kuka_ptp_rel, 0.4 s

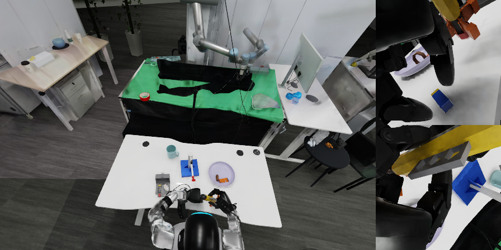R joints 17 -20 1 -33 -13 22 20, 222 -82 150, 3 91 -42, 99 2 11, 27, tips -10 66 131, -8 103 129, -48 45 62. L joints -32 25 -49 20 83 -38 19, 249 0 38, 32 -9 -94, 21 98 -3, 32, tips 5 -68 132, 5 -106 131, -40 -46 63. Camera -86 56 1163, 66 2 -75, 5 -100 2

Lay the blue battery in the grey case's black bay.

R: GRIP(0.0)
L: PTP_REL {A1 -0.15, A2 -0.52, A3 -0.46, A4 -0.03, A5 0.97, A6 0.71, A7 -0.32}
L: GRIP(29.4)
